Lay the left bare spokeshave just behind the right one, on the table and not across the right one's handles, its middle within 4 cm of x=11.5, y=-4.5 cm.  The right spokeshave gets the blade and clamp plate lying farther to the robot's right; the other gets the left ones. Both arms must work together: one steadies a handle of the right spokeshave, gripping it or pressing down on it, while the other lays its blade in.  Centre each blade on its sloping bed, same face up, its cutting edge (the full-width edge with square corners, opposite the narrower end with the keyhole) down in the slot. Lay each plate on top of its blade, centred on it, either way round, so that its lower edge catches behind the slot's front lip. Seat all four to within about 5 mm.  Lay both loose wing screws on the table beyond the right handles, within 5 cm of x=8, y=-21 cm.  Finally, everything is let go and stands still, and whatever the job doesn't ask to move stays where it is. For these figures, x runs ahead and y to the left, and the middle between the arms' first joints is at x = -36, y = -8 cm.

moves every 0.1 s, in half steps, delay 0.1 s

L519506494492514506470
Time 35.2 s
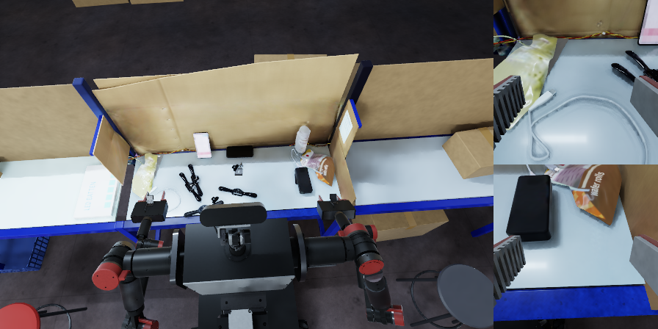C559 R587799384499564577600498503070e605776262 L382799391495540592600501505070e386782253

L537506489484530513470
L558510484472548521479
L575518477464558524492
L576518474463562526500
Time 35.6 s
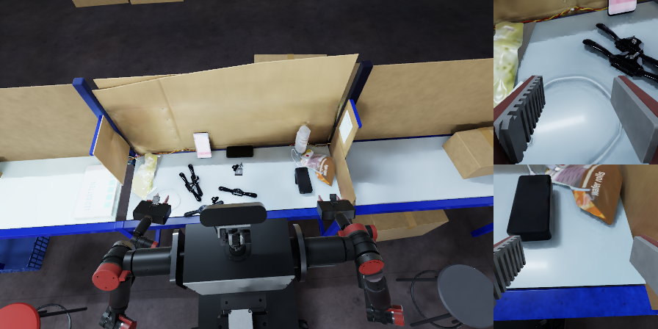C559 R587799384499564577600498503070e605776262 L392802387514555582597509478043e365779261

L576518474464564528500e354452668
L574514480463562526500
L574512480463562526500
L570510481467562525500
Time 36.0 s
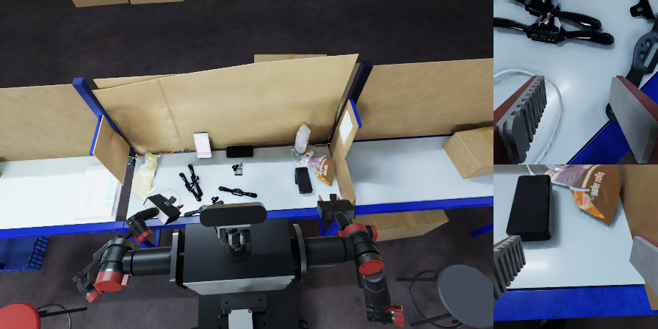C559 R587799384499564577600498503070e605776262 L413808379535583544568509428042e339770300

L570510481469560524500
L554506490475544519500
L540504498483532511500
L522516501492518506500
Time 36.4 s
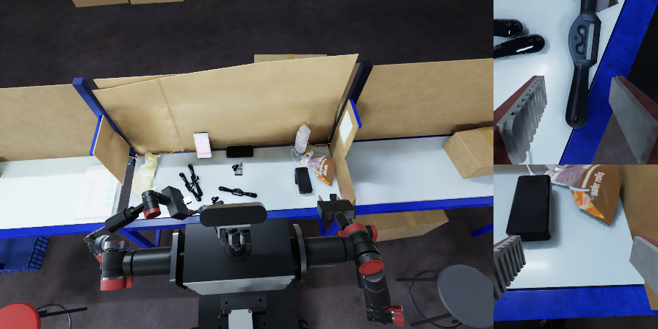C559 R587799384499564577600498503070e605776262 L424811375534593516540501408042e343765327

L510528502499506503500e525524498
L503518503e518522490
hold
L498498505
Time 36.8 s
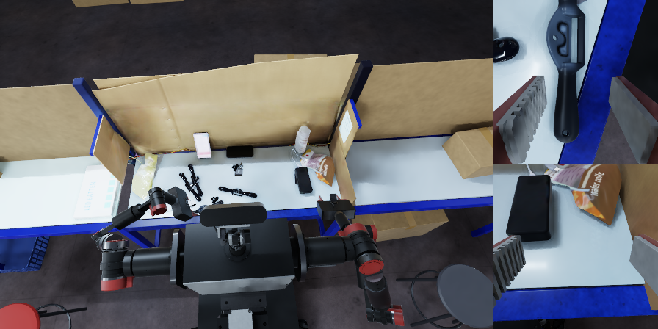C559 R587799384499564577600498503070e605776262 L427815374533594510534498406042e347768329

L498498505
hold
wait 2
L494520507500502500500
L488540514
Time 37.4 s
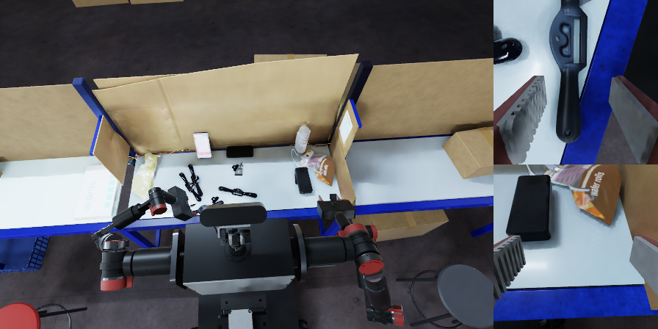C559 R587799384499564577600498503070e605776262 L427815375533594511534499406042e347768329

L492540508
L498536501
L500528500e515522483
L500520500e517522484
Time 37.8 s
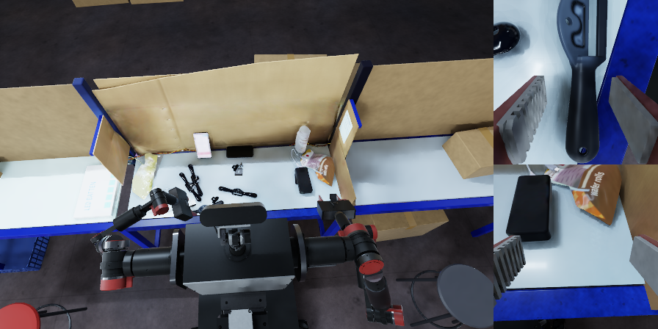C559 R587799384499564577600498503070e605776262 L425823377533594511534499406042e347769326

L502510499
hold
hold
hold
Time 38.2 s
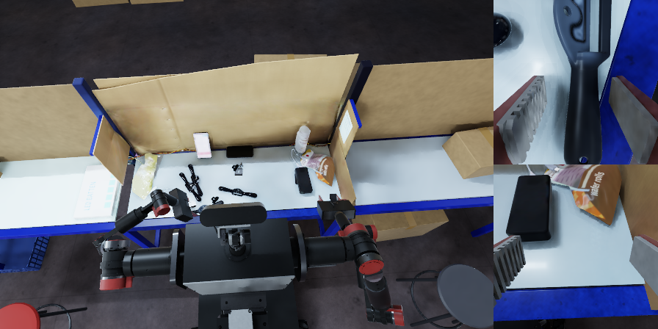C559 R587799384499564577600498503070e605776262 L425825377533594511534499406042e348772324

L501504497
L501506493
L502504495
hold
hold
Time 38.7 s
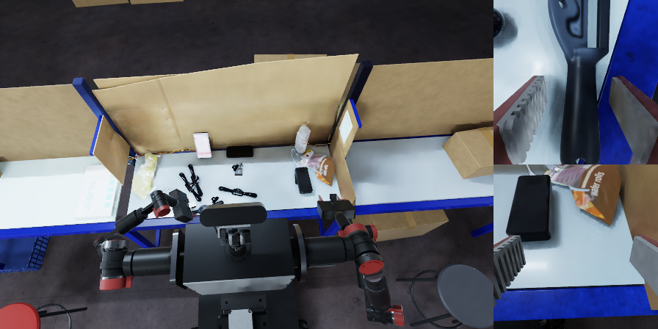C559 R587799384499564577600498503070e605776262 L425826376532594511534499406042e348772324

hold
L500500500500502500467
L500500500498502501467
L500500500500500500477
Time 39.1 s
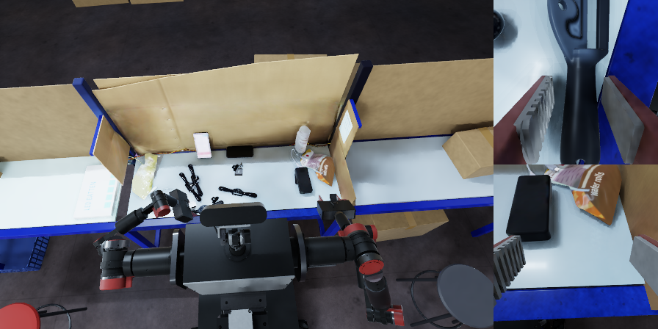C559 R587799384499564577600498503070e605776262 L425826376532594510533499406021e348772324

L500500500500500500489
L500500500500500500489
L500500500500500500489
hold
